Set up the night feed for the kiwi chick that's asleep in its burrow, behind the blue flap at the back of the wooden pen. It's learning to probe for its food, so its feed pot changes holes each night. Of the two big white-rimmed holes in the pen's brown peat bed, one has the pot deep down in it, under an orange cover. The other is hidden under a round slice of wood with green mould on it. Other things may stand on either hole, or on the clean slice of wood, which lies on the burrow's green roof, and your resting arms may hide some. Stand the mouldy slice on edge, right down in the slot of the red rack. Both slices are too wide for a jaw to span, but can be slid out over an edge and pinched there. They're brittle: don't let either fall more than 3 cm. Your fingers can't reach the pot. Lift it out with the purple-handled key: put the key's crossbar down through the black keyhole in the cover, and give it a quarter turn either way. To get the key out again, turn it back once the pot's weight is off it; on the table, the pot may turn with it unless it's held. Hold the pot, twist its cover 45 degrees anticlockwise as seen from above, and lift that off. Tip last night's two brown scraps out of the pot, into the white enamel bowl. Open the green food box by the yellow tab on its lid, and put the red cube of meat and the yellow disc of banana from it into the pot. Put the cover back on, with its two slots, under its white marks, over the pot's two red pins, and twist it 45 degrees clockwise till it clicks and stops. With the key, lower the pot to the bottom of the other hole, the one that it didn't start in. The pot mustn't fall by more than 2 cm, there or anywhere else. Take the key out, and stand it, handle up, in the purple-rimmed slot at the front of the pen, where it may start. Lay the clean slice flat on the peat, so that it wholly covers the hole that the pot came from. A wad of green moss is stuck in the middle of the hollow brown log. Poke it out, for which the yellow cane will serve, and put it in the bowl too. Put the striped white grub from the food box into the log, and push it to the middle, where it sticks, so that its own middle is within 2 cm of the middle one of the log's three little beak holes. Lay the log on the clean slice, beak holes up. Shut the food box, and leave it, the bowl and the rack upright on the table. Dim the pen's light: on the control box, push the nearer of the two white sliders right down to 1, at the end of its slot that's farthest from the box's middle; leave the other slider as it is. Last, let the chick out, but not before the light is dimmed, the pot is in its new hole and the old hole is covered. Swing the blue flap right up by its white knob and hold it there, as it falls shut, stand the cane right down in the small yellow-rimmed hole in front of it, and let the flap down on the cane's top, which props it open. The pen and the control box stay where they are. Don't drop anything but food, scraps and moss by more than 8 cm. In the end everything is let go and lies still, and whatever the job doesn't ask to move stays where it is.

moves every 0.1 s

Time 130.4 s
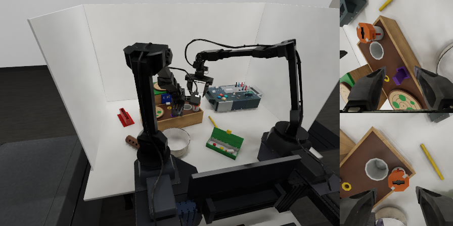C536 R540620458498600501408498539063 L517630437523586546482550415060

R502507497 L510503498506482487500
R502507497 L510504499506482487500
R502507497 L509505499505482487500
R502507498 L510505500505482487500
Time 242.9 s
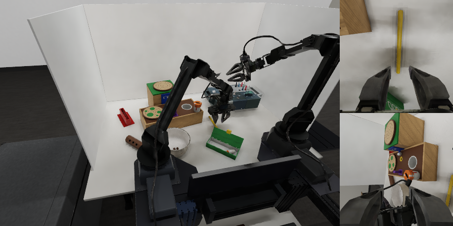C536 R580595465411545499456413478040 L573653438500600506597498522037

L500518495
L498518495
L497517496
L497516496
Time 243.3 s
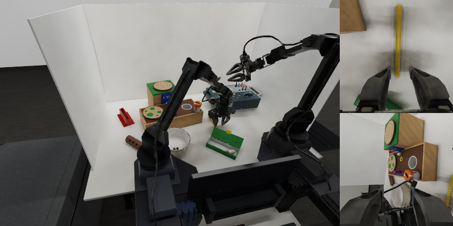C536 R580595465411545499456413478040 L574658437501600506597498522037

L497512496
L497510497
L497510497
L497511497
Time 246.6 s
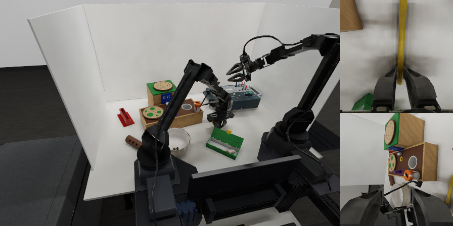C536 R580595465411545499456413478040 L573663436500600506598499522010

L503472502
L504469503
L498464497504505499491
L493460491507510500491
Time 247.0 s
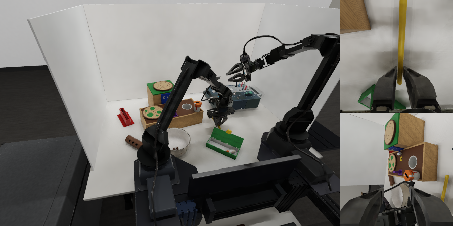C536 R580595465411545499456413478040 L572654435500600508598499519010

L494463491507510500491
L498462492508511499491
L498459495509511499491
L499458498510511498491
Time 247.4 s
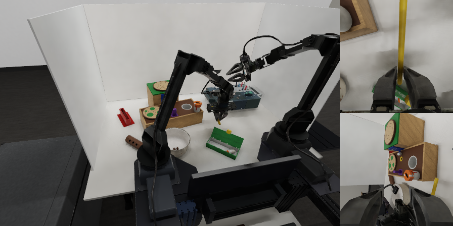C536 R580595465411545499456413478040 L569642432501599517600498507010

L500458497510511498491
L500456496510512498491
L499459496509511499491
L497460493510512499491
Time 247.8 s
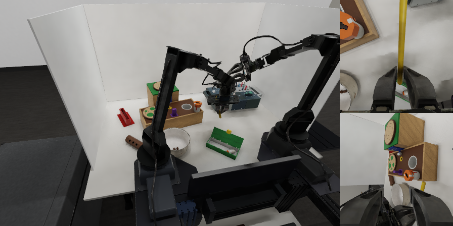C536 R580595465411545499456413478040 L568629431505596527600497494010

L493460490511513499491
L494467491509511499491
R498507486 L491477485509511499491
R496512474 L486487480509511499491
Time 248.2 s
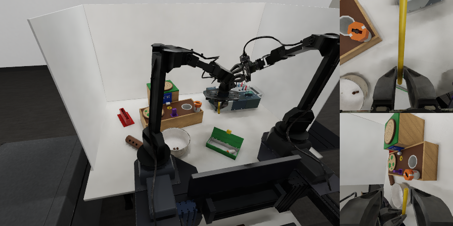C536 R580596463411545499456413478040 L564619426510593536598498481010

R495514468 L486489479509511499491
R496509476 L492493486506507499491
R497508480 L498496494503504500491
R498508482
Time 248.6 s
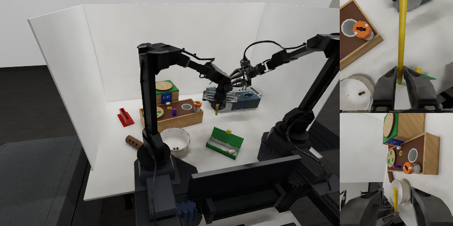C536 R578599455411545499456413477040 L561617421513590541596499473010

R497509481
R497508483 L502500501
R498506486 L502499501
R499506487 L502499501
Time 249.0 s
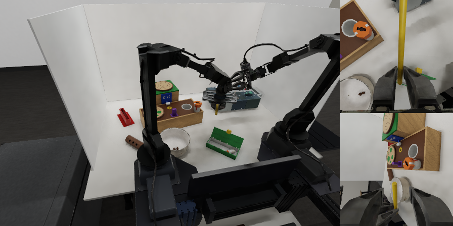C536 R577601451411545499456413477040 L561617421513590541596499472010

R499506488 L502500500
R499505489 L502500500
R499505489 L502500500
R499505490 L502500500
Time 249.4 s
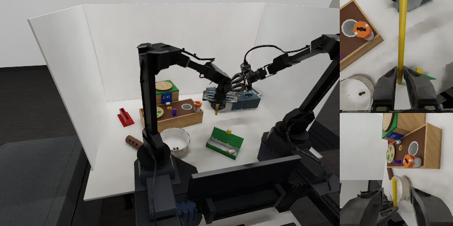C536 R577602448411545499456413477040 L561617421513590541596499472010

R499504492
R499503495
R500502496
R500502496
R500503496
R501503496
R500502496
R500503496
R500502497
R500502497
R500502497
R500502497
R500502497
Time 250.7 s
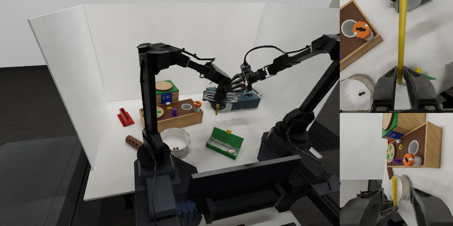C536 R577603448411545499456413477040 L561617421513590541596499472010

R494505496
R487507496
R489506496
R489507497
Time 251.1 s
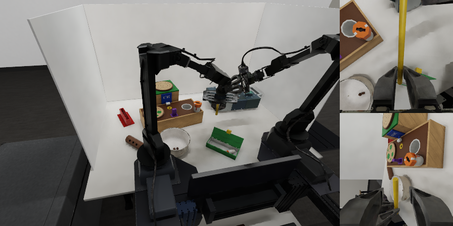C536 R573604446411545499456413477040 L561617421513590541596499472010

R490508498
R489508498
R493506498
R494505498
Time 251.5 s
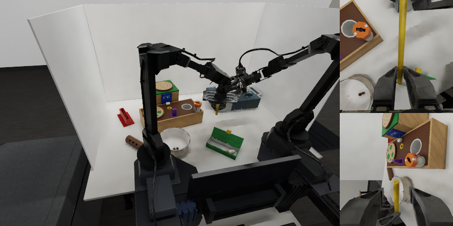C536 R570605446411545499456413477040 L561617421513590541596499472010

R494506499
R493507498
R493507498
R493507498
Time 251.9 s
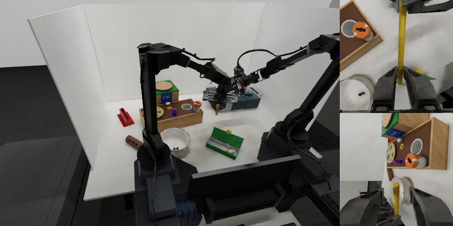C536 R568607446411545499456413477040 L561617421513590541596499472010

R495505498
R498504498
R500503498
R500503499
R500503499
R500503499
R500503499
R500503499
R500503499
R500503499
R500503498
R500503499
R500503499
R498505498
R495506497
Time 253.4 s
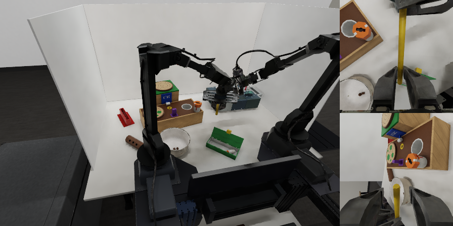C536 R566607446411545499456413477040 L561617421513590541596499472010

R494507496
R495506496
R498504498
R499504498
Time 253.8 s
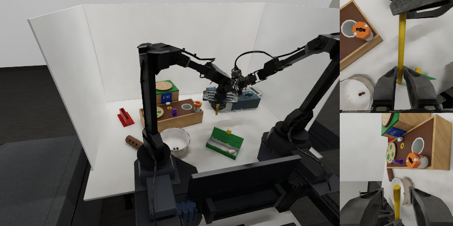C536 R565608445411545499456413477040 L561617421513590541596499472010

R500503499
R500503499
R500503499
R500503499
R500503499
R500503499
R500503499
R501502499
R500502499
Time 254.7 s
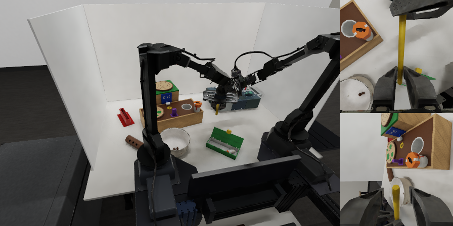C536 R565609445411545499456413478040 L561617421513590541596499472010

hold
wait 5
R501500499500500500460
R501500500501500500460
R500499500500500500475
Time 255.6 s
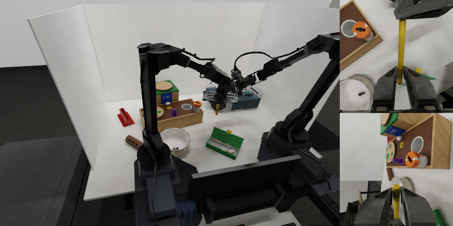C536 R565609445411545499456413478011 L561617421513590541596499472010

R500499500500500500490
R500500500500500500491
R501500500500500500491
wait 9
L500500500500499500531
L500500501500500500531
L499500500499500500523
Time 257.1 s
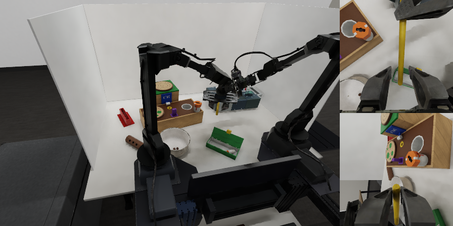C536 R565609444411545498456413477011 L561617421513590541596499472037

L500501500499500500505
hold
hold
hold
hold
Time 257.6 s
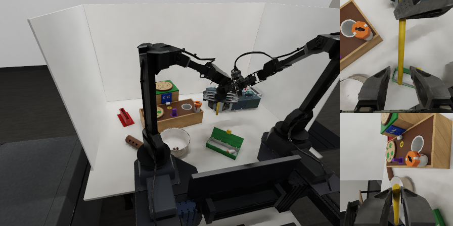C536 R565609444411545498456413477011 L561617421513590541596499472040

hold
hold
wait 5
R500500500508497500491 L504488501501500498500
R500500500516494499491 L508477501502500497500
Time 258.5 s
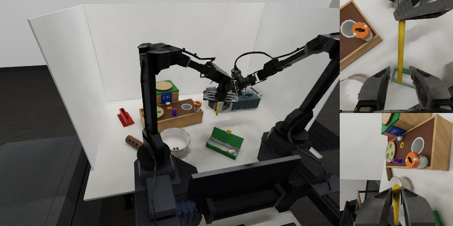C536 R565609445411546499456415471011 L562615421514590541596498472040

R500500499520493499491 L506474498502500497500
R500500498520492499491 L502476494
R499500497516493499491 L488487491498498498520
R498500497512494499491 L475497490494495498520
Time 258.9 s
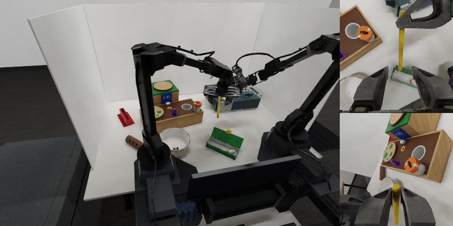C536 R565609445412547503458425449011 L561609420515590541596495474053

R498501497511495499491 L464505490492493499511
R499501497511495500491 L458509492490491500500
R499501497511495500491 L456508492489490499500
R498500498512495499491 L456505491489489498500
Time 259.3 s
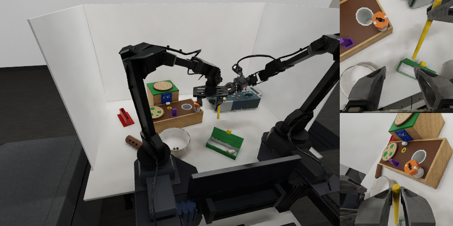C536 R565609445412547504461434436011 L547611419513594532598492485059

R498500498513495499491 L456503492489489497500
R498500497514494499491 L456503491489489497500
R499500497514494500491 L456504492489489496500
R499501497513494500491 L456505492489488496500
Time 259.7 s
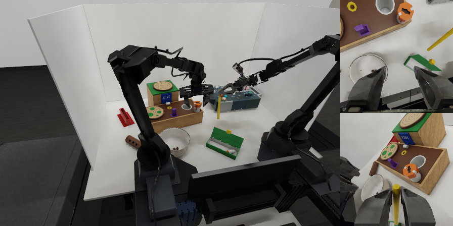C536 R565609444412547507465447423011 L532610417514596523599486498059

R499501497513494500491 L457505492488488496500
R499501497513494499491 L457506491488488497500
R498500498513495499491 L458507491488489497500
R498500498513494499491 L459509491488489497500
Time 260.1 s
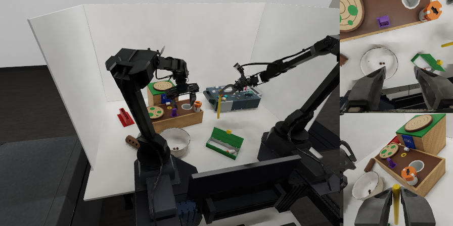C536 R566609444412547509471462412011 L517611416515598513598483513059

R498500497513494499491 L460511491487488496500
R499501497512494500491 L461513491487488496500
R498501497512494500491 L462516491487488496500
R498501497513494500491 L463519491487489496500
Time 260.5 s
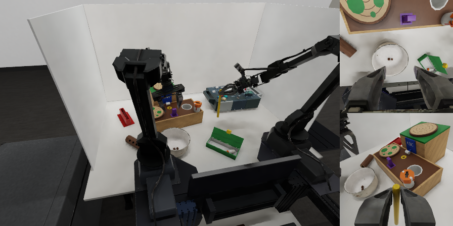C536 R566609444412546511477479405011 L503614415518598502594482529059

R499501497512495499491 L465519491488489496500
R499501497512495499491 L466522490487489496500
R499501497512495499491 L467524491487488496500
R498501497512494500491 L467525491487488496500
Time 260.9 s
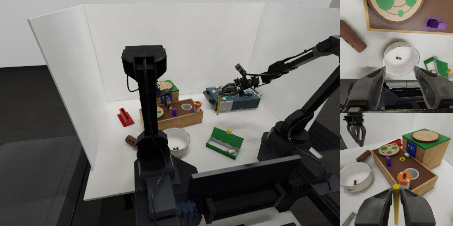C536 R566609444412545514483497401011 L490621414522597492589483543059

R498502497507496500491 L467525493488489495500
R498501497 L467524496489489495500
R498502497 L467523498490489496500
R498501498 L467523498490488496500
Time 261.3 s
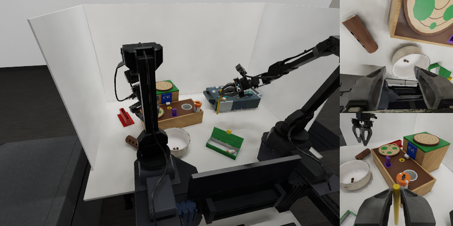C536 R566609444411544514485502401011 L477629413529594483581486557059

R498501498 L467523498490489496500
R498502497 L467523497490489496500
R498502498 L479515498493493498500
R498502497 L478515498493493498500
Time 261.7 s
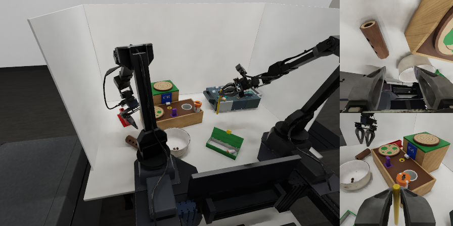C536 R566609444411544514485502401011 L466636413534591478574489567059

R498502497 L475517499492492497500
R498502497 L468521498490489497500
R499502498 L477514497493491498500
R498502497 L480513497494493498500
